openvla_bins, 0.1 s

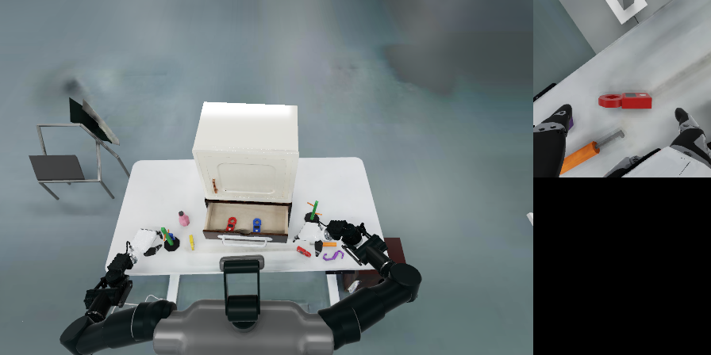R 162 291 1269, -5 69 72, -84 -43 34, 96, tips 11 83 201, 10 202 207, -5 121 139, -23 127 137, -41 133 146. L -443 272 1290, 35 25 90, 10 -97 23, 22, tips 4 112 199, 6 163 204, 14 120 137, 31 123 129, 49 129 136. Camera 1267, 1 -57 -82

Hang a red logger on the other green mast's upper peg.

128 130 130 129 128 128 222 128 130 128 128 126 129 128 128 128 128 128 128 128 128 128 128 128 128 128 128 128 75 128 128 128 128 128 128 128 128 128 128 128 128 128 128 128
